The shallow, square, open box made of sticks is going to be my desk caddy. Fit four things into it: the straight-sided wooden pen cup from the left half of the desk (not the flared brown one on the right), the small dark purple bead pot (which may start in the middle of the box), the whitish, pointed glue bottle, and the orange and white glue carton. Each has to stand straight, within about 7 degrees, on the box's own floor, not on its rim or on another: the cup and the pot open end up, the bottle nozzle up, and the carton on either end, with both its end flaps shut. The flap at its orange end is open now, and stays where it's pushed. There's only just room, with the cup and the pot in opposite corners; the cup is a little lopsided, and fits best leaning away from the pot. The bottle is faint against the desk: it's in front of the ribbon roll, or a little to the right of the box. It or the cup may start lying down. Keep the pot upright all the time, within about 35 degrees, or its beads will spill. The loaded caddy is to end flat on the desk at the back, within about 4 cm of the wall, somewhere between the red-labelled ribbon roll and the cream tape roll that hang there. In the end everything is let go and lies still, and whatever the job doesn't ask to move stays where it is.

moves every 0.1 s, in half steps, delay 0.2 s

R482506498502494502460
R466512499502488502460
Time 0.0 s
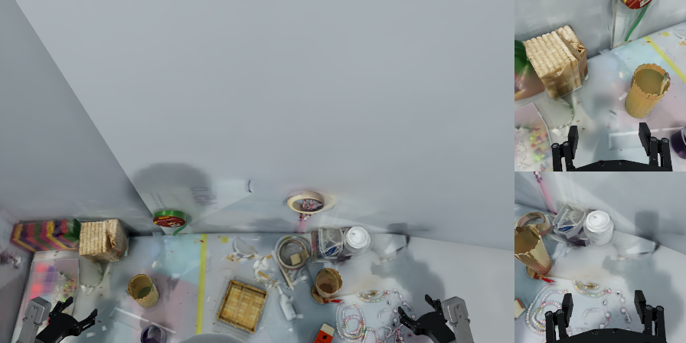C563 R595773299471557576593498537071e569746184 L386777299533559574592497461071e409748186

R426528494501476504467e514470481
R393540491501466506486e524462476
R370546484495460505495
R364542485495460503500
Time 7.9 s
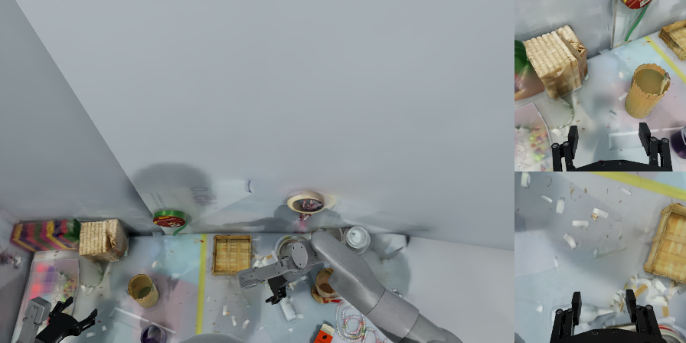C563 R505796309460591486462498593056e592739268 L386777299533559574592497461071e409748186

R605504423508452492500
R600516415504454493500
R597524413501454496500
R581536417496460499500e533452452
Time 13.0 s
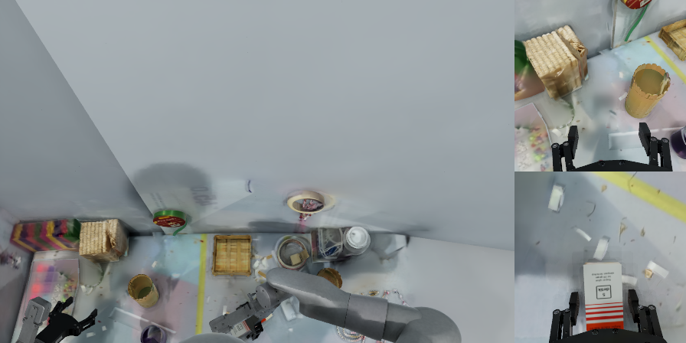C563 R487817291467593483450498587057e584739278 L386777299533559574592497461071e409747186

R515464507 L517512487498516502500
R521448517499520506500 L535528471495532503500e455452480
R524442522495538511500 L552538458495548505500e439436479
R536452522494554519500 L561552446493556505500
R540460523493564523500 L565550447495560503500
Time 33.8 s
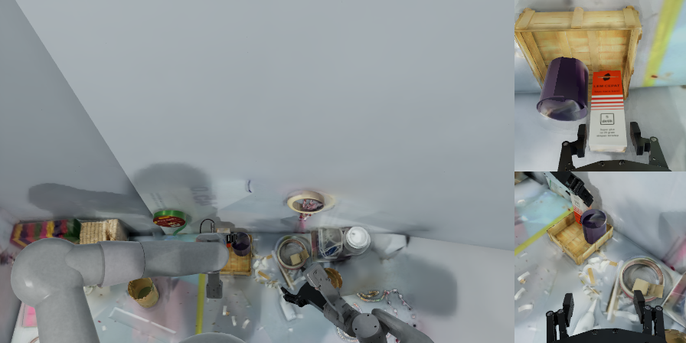C563 R521784316443557559572499570070e616712231 L472797353503588547400503501052e408696300

hold
L498482491
L498464481
L488448469498498500500
L480442461496496499500
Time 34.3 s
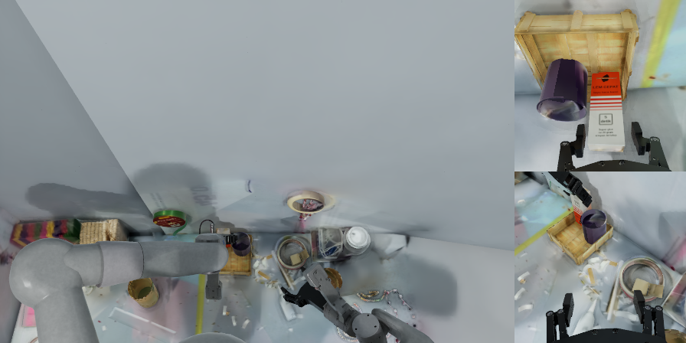C563 R521784316443557559572499570070e616712231 L472796352503589546400503501054e406695299

L445440441488492499500
L416442424479488502500
L395448420475484501476
L393454419476482499476e402486415
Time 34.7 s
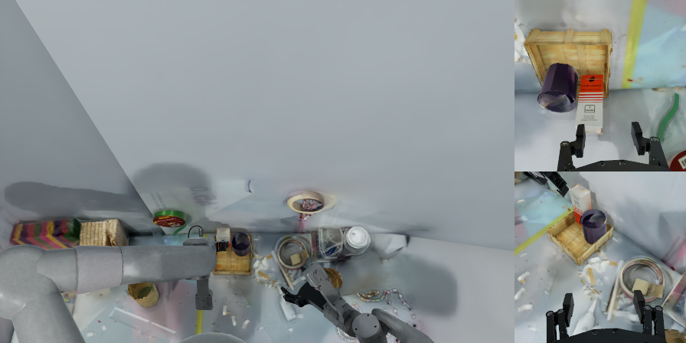C563 R521784316443557559572499570070e616712231 L464786341500592539400502496054e397689293

L386468420476480499483e404500403
L386478422476480497500
L392496433480482496500
L399512445482484496500
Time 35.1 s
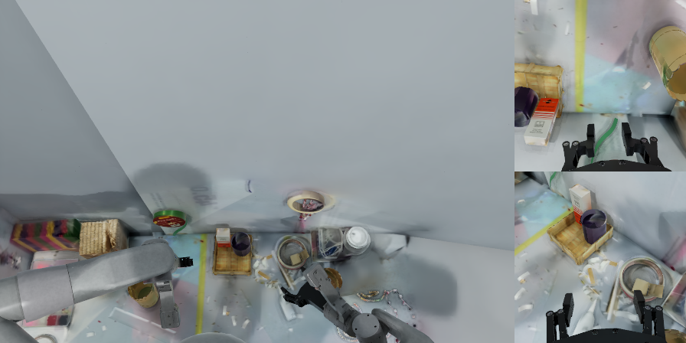C563 R521784316443557559572499570070e616712231 L441779324497598520401500483031e379686277

L437524468490490498500
L472528490496494499500
L491518496
L495506497
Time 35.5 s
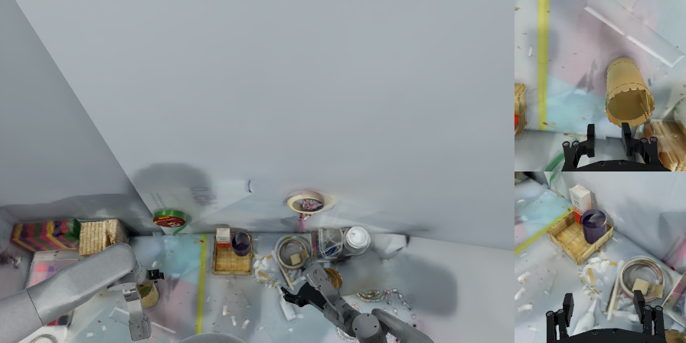C563 R521784316443557559572499570070e616712231 L425782315498599510403500475031e369689262

hold
hold
L500516502
L499530504
L500544502
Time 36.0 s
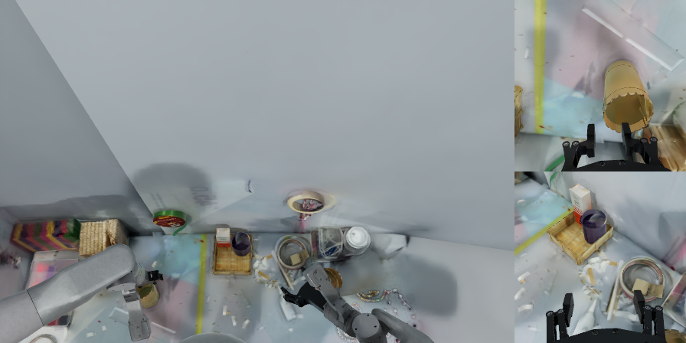C563 R521784316443557559572499570070e616712231 L424783315498599510403500474031e369689263

L501550504
L502544502
L500534500
L500520500
